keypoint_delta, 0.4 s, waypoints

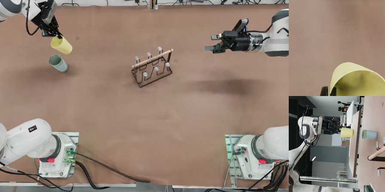R 275 719 495, -100 1 0, 1 100 7, 85. L -459 766 587, 28 96 -7, -7 -6 -100, 3. Camera 1040, -3 95 32, 100 3 0

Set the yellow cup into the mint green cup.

R500501502499503500499494499 L445524497451507498448508489
